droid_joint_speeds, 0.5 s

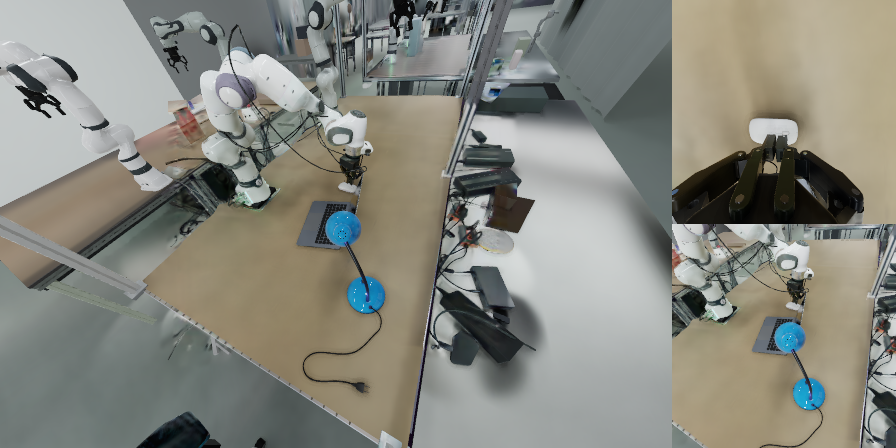R joints -12 29 35 -118 -16 132 -50, 500 224 63, -17 2 -99, 98 -11 -17, 0. Camera 881 -598 745, -36 56 -75, 90 41 -12

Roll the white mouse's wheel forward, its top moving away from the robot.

[0.02, 0.02, -0.02, 0.00, -0.01, 0.02, 0.01, 1.00]
